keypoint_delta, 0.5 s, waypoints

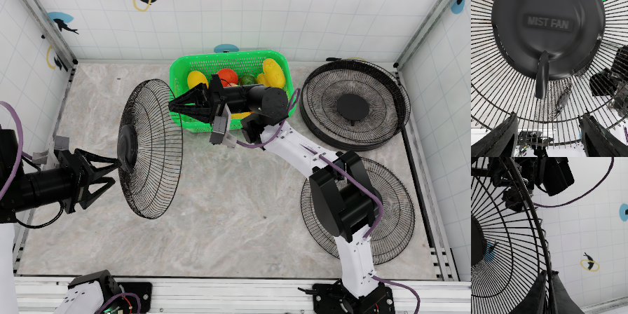R -116 509 345, -92 -25 -30, 23 -97 10, 3. L -241 560 225, 63 62 48, 42 -78 46, 47. Camera 857, 0 91 42, 100 0 0

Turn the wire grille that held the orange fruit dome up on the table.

R500500499502496499500504498 L521536518511489493500500504
